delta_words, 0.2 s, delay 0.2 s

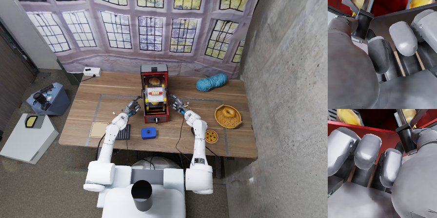R 81 1169 824, -78 -24 58, 2 -93 -35, 16, tips -41 -152 233, -40 -176 234, -15 -137 142, 7 -135 145, 23 -142 130. L -157 1170 805, 68 -23 69, -4 94 35, 15, tips -35 151 228, -34 177 229, -12 139 145, 10 140 147, 28 145 133. Camera 1350, 2 86 52, 100 -2 0

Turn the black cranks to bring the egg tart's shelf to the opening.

R left 2 up 34 away 18 tipaway 1 tipleft 1 close 11t500500500 L left 1 up 34 away 18 tipaway 1 close 15i500500500m500500500
